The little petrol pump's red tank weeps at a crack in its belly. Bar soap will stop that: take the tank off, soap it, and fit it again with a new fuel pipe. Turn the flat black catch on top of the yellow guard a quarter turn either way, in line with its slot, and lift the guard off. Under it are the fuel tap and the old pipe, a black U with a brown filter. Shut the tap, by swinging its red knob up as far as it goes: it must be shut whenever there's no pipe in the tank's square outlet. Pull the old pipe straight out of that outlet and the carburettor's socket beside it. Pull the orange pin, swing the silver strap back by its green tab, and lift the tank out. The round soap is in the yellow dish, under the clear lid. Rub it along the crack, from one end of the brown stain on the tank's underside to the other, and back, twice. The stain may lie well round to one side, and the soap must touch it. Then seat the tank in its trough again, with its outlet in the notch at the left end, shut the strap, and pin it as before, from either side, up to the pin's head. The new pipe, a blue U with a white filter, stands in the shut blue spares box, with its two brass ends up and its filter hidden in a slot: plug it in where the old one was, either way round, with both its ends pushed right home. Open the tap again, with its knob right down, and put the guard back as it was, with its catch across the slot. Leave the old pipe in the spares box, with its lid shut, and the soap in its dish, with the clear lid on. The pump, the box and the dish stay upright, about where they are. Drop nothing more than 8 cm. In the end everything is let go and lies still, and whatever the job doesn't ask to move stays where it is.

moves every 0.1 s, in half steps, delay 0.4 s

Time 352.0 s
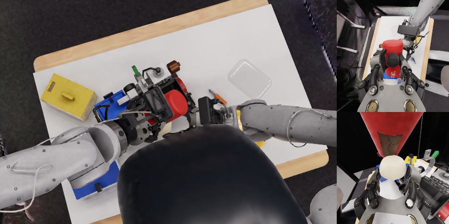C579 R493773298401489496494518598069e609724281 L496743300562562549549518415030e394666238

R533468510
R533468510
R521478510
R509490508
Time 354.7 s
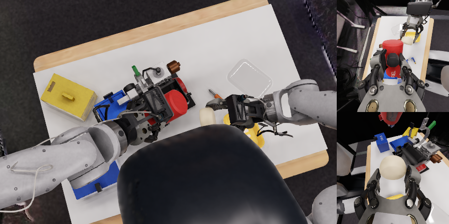C579 R524780300408537487489508599069e629702274 L496743300562562549549518415030e394666238

R538532501511492463490
R536532501511492463490
R537532499511492463490 L503482517490498510490
R537532499511492463490 L506466534479496523490
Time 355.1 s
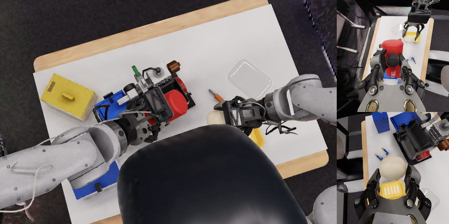C579 R531787300423562485484504599069e631698273 L496743300562562549549518415030e395666238

R535532498511492463490 L511454551479496527490
R533534496509492463490e491518506 L513464551479498527490
R534534494509492465490e488522508 L511484549479498527490
R534534492509490465490 L511496549477496526490
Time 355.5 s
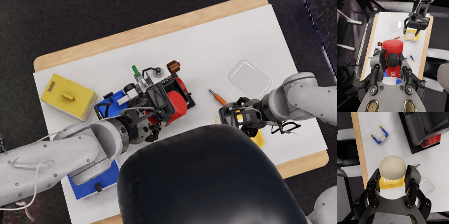C579 R539793300443581487479501598069e631697274 L496742301558569544550514414030e397664240

R536536492509490463490 L510514547475496526490
R534536494509492463490 L511524549477496526490
R527536495508492469490 L508548536484496519490
R523538494507492473490 L506566523490498512490
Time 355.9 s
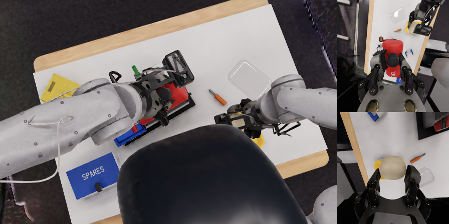C579 R546799300467594492474499597069e629700276 L498738309542585531549508413030e409655251

R527542497507494475490 L498578512488498510490
R520546493503496484490 L498576512490498510490
R511550494501498492490 L498576512492498509490e542532526
R511552496501500494490 L500576510492498509490
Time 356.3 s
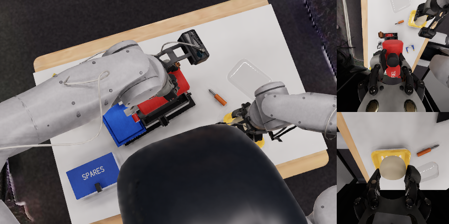C579 R552806300490599497468500595069e624704279 L500745317528594519550503414030e424655262

R509534494 L497548506495498505490
R509520494 L497550504497500504490
R507516497 L497562507497500504490
R509516498 L498562502495500505490
